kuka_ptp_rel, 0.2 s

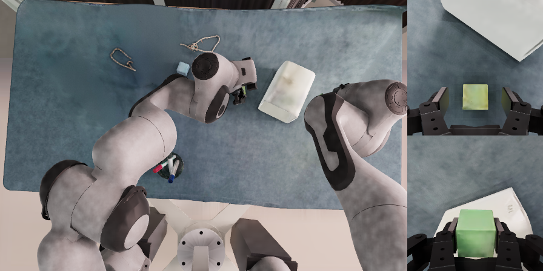R joints -9 13 0 -124 16 142 64, 583 -311 176, 13 16 -98, -76 65 0, 33. L joints 0 40 -26 -105 -4 155 13, 624 -73 81, 10 -36 -93, -96 -27 0, 58. Camera 365 20 1170, 8 1 -100, 12 -99 0

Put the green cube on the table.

R: PTP_REL {A1 -1.05, A2 0.77, A3 0.03, A4 -2.58, A5 1.33, A6 2.45, A7 -4.32}
R: GRIP(0.3)
L: GRIP(58.2)
